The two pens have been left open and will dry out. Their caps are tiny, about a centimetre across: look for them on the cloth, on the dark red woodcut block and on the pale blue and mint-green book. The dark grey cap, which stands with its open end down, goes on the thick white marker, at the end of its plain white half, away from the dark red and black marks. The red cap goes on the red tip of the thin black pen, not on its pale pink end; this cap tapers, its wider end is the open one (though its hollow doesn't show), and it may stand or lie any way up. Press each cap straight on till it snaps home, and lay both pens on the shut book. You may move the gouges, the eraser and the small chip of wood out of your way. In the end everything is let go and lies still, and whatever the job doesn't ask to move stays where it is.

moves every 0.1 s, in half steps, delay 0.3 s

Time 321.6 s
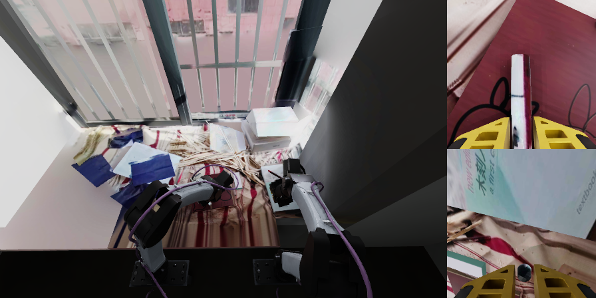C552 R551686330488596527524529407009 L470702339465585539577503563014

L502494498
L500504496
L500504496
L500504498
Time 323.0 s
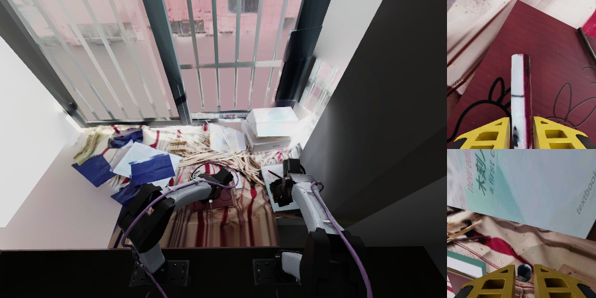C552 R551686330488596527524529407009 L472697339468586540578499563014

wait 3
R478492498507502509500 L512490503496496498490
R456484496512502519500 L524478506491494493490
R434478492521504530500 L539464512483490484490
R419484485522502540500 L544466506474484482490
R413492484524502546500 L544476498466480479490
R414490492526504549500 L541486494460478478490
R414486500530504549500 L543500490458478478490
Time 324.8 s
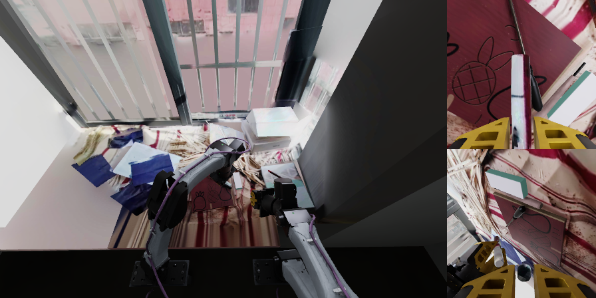C552 R524676326450565558493564423009 L495684347491599512568497574014

R474494518513502511500 L514524481488492499490
R480500520511502507500 L516524479490494501490
R482510518510502505500 L514522479492494501490
R484518517506502503500 L514522481492494501490
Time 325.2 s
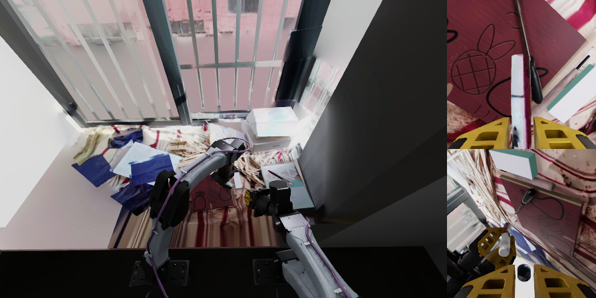C552 R518675327444557560488566426009 L496684346493599508566498575014

R487520515 L512524481492494501490
R489520515 L512524483492494501490
R491518513 L509524485492494503490
R493518509 L507524487492494503490
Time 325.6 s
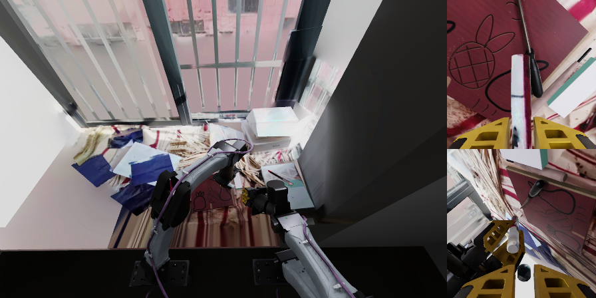C552 R516674329443554561486567427009 L498684345494600508566498575014

R497516506 L505524488492494503490
R498516504 L503522488492494503490
R498518504 L503520488494494501490
R498518504 L503518488494496501490
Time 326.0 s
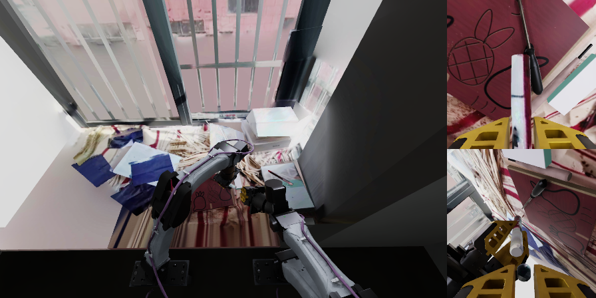C552 R515674330443554562486568428009 L499685344494600507566499576014

R498518504 L501514490496496502490
R498518504 L501514490496496502490
R498518504 L501514490496496502490
R498514502 L501514490496496502490
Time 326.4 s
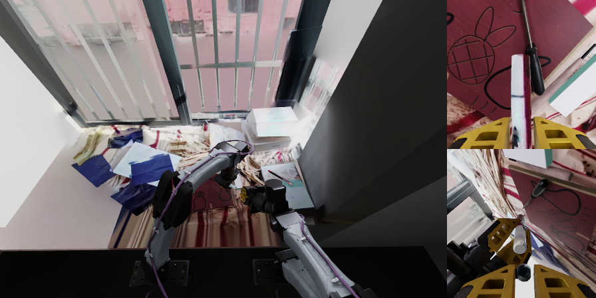C552 R515674330443554562486568428009 L499686344493600506565500576014

R498504504 L501514490496498502490
R497498506 L501514492
R498496504 L501514490494498501490
L501514492
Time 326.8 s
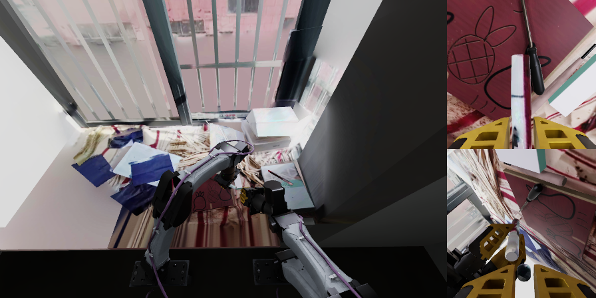C552 R515677330443554562486568428009 L499686344493600506564500577014

L501514492
L501514492
L501514492
L501514492
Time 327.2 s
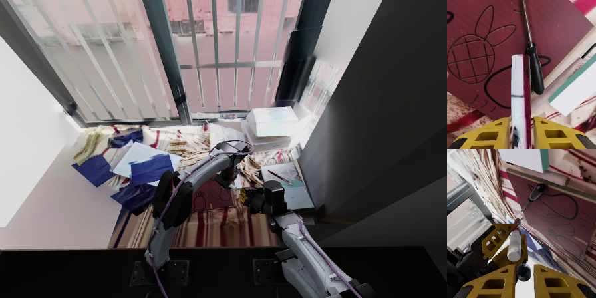C552 R515676330444554563486568429009 L499686344493600506564500577014

L501514492
L499512492
L499508494
L500504496
L498504496
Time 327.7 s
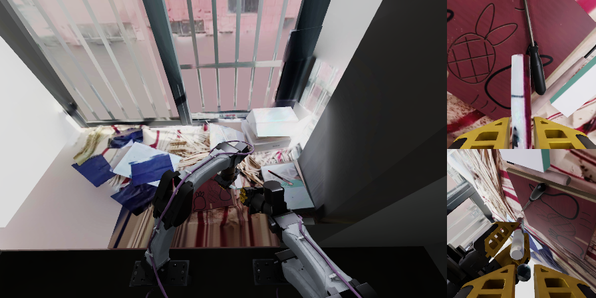C552 R515676330443553563486569429009 L499687344493600504564501577014

L498504496
L498504496
L498502496
R500500502 L496500496
L496500496
L496500496
L496500496
L496500496
L496500496
L496500496
L496500496
L496500496
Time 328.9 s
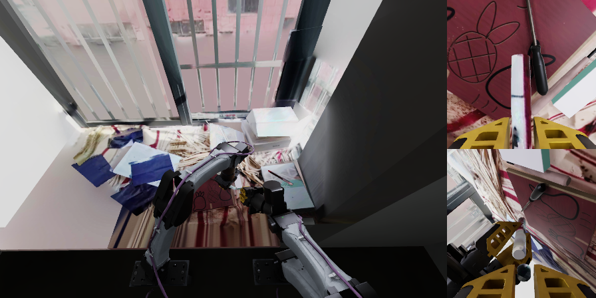C552 R515677330443553563486569429009 L499687343493600504564501577014

L496500496
L496500496
L496500496
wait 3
L500496500
L500496500
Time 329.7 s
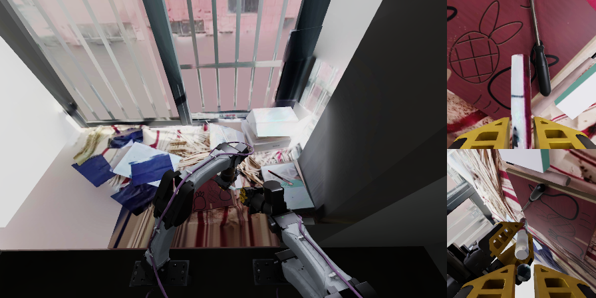C552 R515677330443553563486569429009 L498688343492600503564503577014

L500496500
L500496500
L500496500
L500496500
L502494502
L502494502
L502494502
L502494502
L502494502
R500498500502500500506 L504498498498500498506
R500500498 L509500493496500496500
L513500489493500491500
L515502487491500489500
L517500488491500489500
R500502496 L517500488491500489500
R500502496 L517500488491500489500
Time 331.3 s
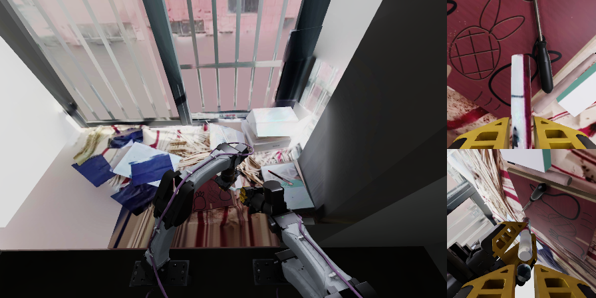C552 R515676330443553563486569429010 L500688341495600500564503577014

R500502496 L513500491493500491500
R500504496 L509500495496500496500
R500502496 L507500495
L507500495
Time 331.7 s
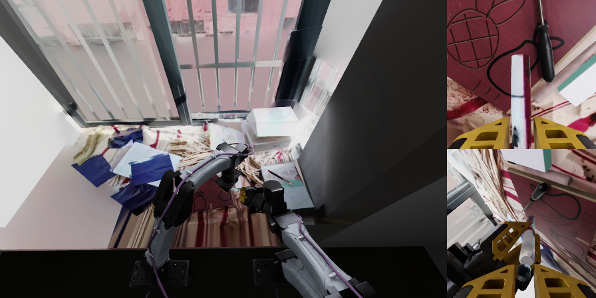C552 R515676330443553563486569429010 L501688340499600497564503577014

L506500497
L506500497
L506500497
L506500497
L506500497
L504500498
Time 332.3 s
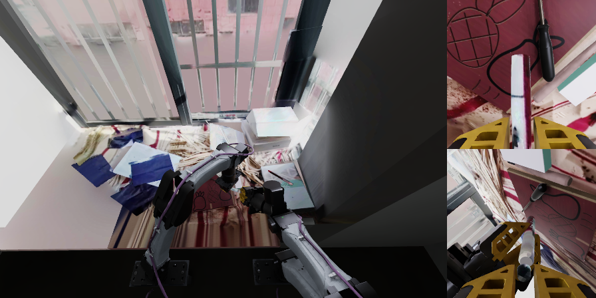C552 R515676330443553563486569429010 L502688340499600497563503577014

hold
hold
hold
R496508498496498500500 L517492490497502494500
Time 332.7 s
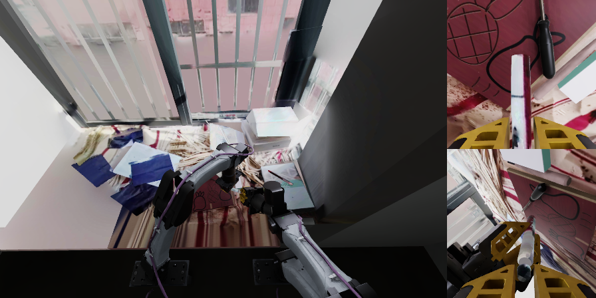C552 R515676330443553563485569429010 L502688339500600496563503577014

R492514497 L534484477495504488500
R492514497 L532484479495504488500
R490518495494496499500 L545476474494504481500
R491522493492496499500 L555472465492506477500
R491524489490494499500 L562468459490508473500
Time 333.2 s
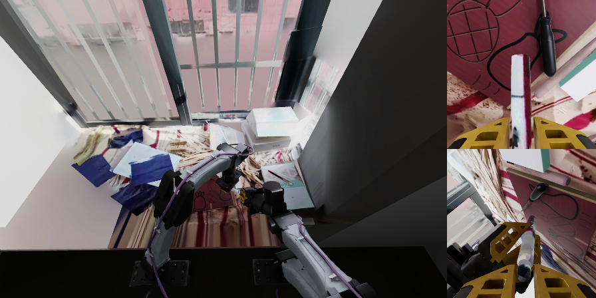C552 R515677330444553564486569429010 L502688339500600495563503577014

R491524489490494501500 L562468459490508473500
R489526489490494501500 L568464456489508471500
R489526487488494501500 L573460452487508469500
R489528487488492501500 L577458449487510467500
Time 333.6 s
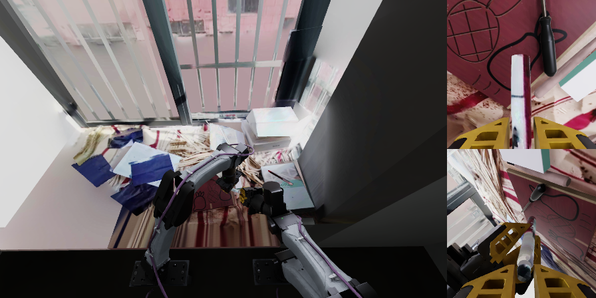C552 R515677330444553564486570430010 L502688339500600495563503577014

R487530485488492501500 L581456447485510465500
R488530483486492501500 L585454444483510462500
R486528483486492501500 L585450444484510460500
R486528483486492501500 L583450445484510460500
R485528485486492501500 L583450445484510460500
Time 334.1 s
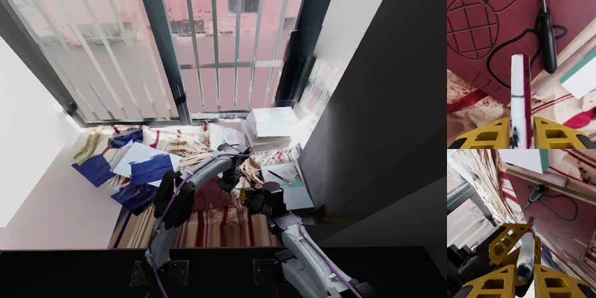C552 R515677330444553563486569429010 L503688338501600495564503577014

R487526485488492501500 L583450445484510460500
R487526485488492501500 L583450445484510460500
R485524485488492501500 L583450445484510460500
R485526485488492501500 L583450445484510460500
R487526485488492501500 L583450445484510460500
R487526485488492501500 L583450445484510460500
R485526485488492501500 L583450445484510460500
R489516491492494501500 L562462461489506471500
R492508495496496502500 L538476479494504481500
R494508497 L534478483493502483500
R496504502498498502500 L514488495499500492500
R499496508502500500500 L493498509502498502500
R499496508502500500526 L491498511504498504500
R499494508502500500526 L489500511504498504500
R512486495502502500515 L491500511
R526478482 L491500511
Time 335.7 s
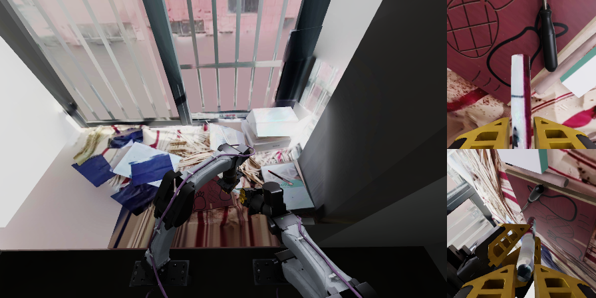C552 R515677330444553564486569429019 L503688338501600495564504577014

R547468468496510498500 L499488512506504503500
R562470455491514491500 L509476513508510503500
R552482457485512491500 L511472515508512503500
R554478455483516488500 L529472515512520501500
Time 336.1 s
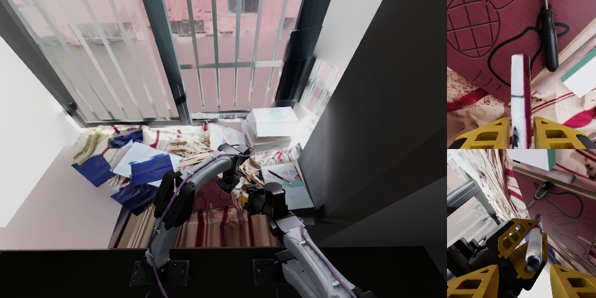C552 R517673329446550568483572433035 L503688338500600494564504577014

R560474455479520486500 L537480509514530503500
R566472456481524484500 L540490506514534505500
R572468454482528480500 L546494506516538505500
R577474451478532480500 L545498508518540506500
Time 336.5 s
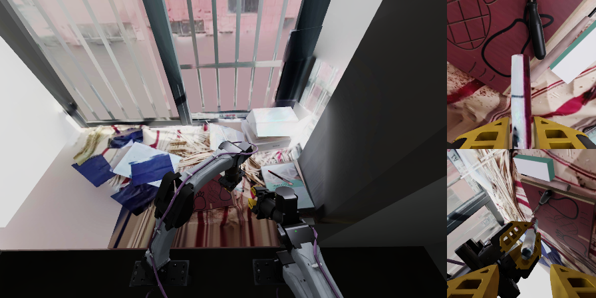C552 R525668324452552570479571433035 L507683338503600498567500574014

R568482454480528482500 L537500513516536505500
R570478454480530480500 L539498516518538506500
R573478450478532480500 L543496518520540504500
R562480455482528482500 L534498519518536506500
